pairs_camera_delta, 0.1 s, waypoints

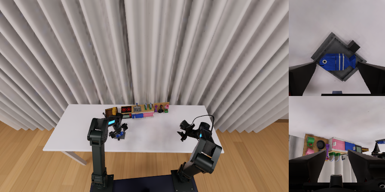R 281 273 922, -52 6 85, -71 51 -48, 42. L -218 338 1042, -2 66 75, -80 44 -41, 78. Camera 1016, 0 -68 -73

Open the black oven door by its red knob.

R: position x=+0 y=+0 z=+0 rotation rx=+0.1 ry=+0.1 rz=+0.0 grip=+1 | L: position x=+2 y=-22 z=-24 rotation rx=-0.6 ry=+0.6 rz=-0.1 grip=-3
